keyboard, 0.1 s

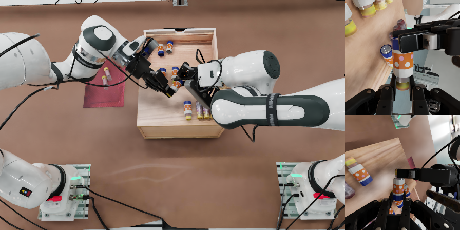R 7 756 385, -63 74 24, -63 -67 40, 29. L -31 754 337, 74 41 -53, 36 -91 -19, 21. Camera 1046, -3 95 32, 100 3 0

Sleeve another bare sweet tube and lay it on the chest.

R> x29 L> x21
